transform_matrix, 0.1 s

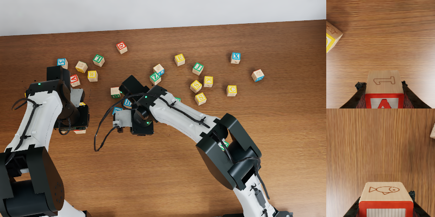R 319 103 57, -1 34 -94, 100 2 0, 29. L 319 280 95, -2 0 -100, 1 -100 0, 29. Camera 36 15 924, 37 -1 -93, -5 -100 -1
right matrix: -0.015 1.000 -0.010 0.319 0.941 0.018 0.339 0.103 0.339 -0.004 -0.941 0.057; gripper: 0.029
left matrix: 1.000 0.012 -0.018 0.319 0.012 -1.000 -0.005 0.280 -0.018 0.004 -1.000 0.095; gripper: 0.029

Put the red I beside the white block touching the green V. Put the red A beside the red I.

right matrix: -0.013 1.000 -0.011 0.316 0.942 0.016 0.336 0.106 0.336 -0.006 -0.942 0.040; gripper: 0.019
left matrix: 1.000 0.013 -0.019 0.319 0.012 -1.000 -0.005 0.280 -0.019 0.005 -1.000 0.095; gripper: 0.019
